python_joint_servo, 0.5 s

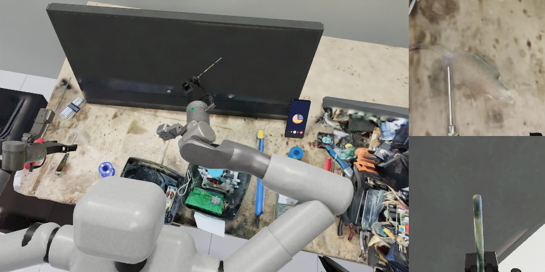R joints 112 41 -88 -120 -33 29 67, 507 -32 404, 91 23 -34, 6 75 66, 6. L joints 52 64 -55 -123 -96 59 18, 365 414 102, 59 -9 -80, -4 -100 9, 72. Camera -110 -185 1237, 47 10 -88, 20 -98 0
right.servo_j([1.960, 0.713, -1.535, -2.089, -0.583, 0.512, 1.171])
right.gripper.move(0.006)
left.servo_j([0.916, 1.109, -0.952, -2.139, -1.683, 1.036, 0.317])
left.gripper.move(0.072)

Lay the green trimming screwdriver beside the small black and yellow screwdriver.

right.gripper.move(0.000)
left.servo_j([0.525, 1.082, -0.633, -2.111, -1.642, 1.018, 0.261])
